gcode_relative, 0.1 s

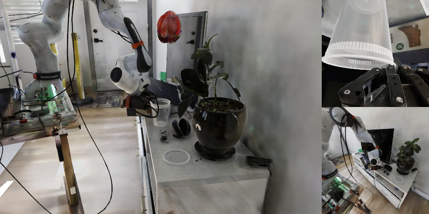R 510 -208 134, 69 40 -61, -53 85 -4, 7. Camera -1 -1367 567, 41 84 -35, 90 -44 0

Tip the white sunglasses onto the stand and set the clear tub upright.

G91 G1 X1.6 Y-0.6 Z0.6 A0.4 B0.0 C-0.3 S47.8
